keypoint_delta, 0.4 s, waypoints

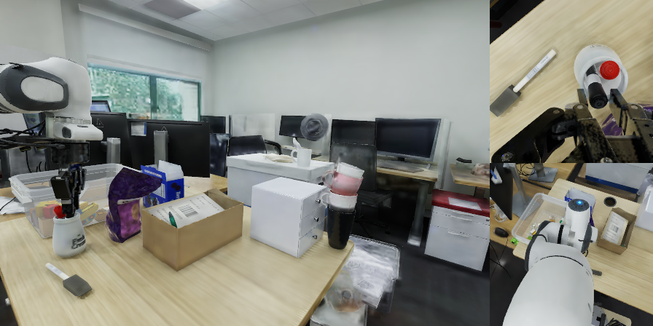R -427 234 561, -3 100 -8, -27 7 96, 30. Camera 360, 1 19 98, 100 -3 0

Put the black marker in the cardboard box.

R500504499490502532506498475
